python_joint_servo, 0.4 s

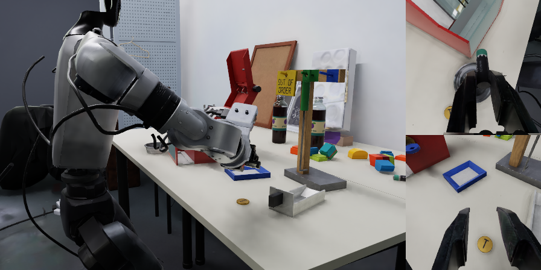R joints 17 -80 11 8 69 -17 46, 247 -271 85, 66 62 -43, 65 -75 -10, 31. L joints 26 81 26 -27 -39 24 -59, 195 198 106, 24 -62 -75, -93 -36 0, 14. Camera -95 -803 259, 42 89 -19, 91 -42 -1
right.servo_j([0.291, -1.389, 0.199, 0.146, 1.201, -0.304, 0.801])
right.gripper.move(0.031)
left.servo_j([0.455, 1.417, 0.458, -0.480, -0.682, 0.411, -1.036])
left.gripper.move(0.014)

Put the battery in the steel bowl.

right.servo_j([0.536, -1.411, 0.127, 0.214, 1.305, -0.291, 0.526])
right.gripper.move(0.032)
left.servo_j([0.365, 1.526, 0.273, -0.214, -0.542, 0.214, -1.156])
left.gripper.move(0.000)
